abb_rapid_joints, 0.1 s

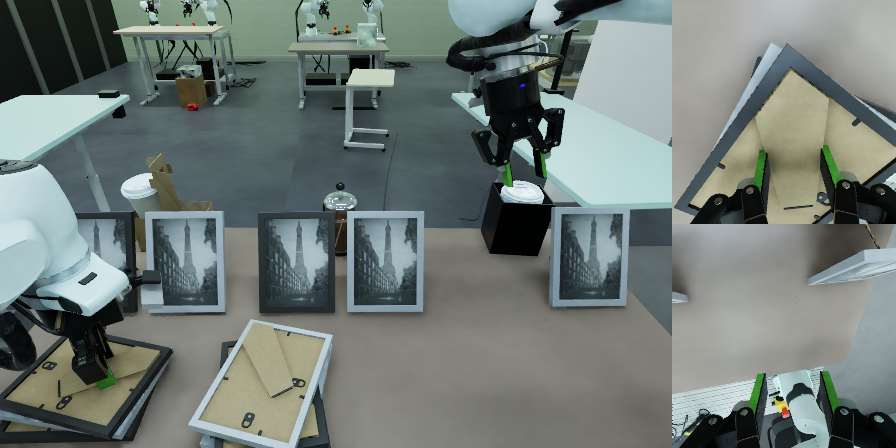R joints 12 14 9 -81 -11 74 21, 514 -268 285, -25 -28 -93, 8 -96 27, 51. L joints -20 -35 21 -167 15 134 54, 318 406 49, 1 0 -100, -89 -46 0, 49. Camera -68 47 565, 84 0 -54, 0 -100 0
T_ROB_R: MoveAbsJ [12.5,13.6,8.6,-81.1,-11.0,74.3,21.0], vmax, fine, tool0;
T_ROB_R: g_MoveTo 51.4;
T_ROB_L: MoveAbsJ [-19.6,-34.9,21.3,-167.0,15.2,133.8,53.7], vmax, fine, tool0;
T_ROB_L: g_MoveTo 48.9;

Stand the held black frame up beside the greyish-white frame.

T_ROB_R: MoveAbsJ [11.8,9.2,10.4,-84.7,-7.9,76.1,9.1], vmax, fine, tool0;
T_ROB_R: g_MoveTo 52.5;
T_ROB_L: MoveAbsJ [-19.7,-34.7,20.5,-166.2,15.2,132.3,52.5], vmax, fine, tool0;
T_ROB_L: g_MoveTo 8.4;
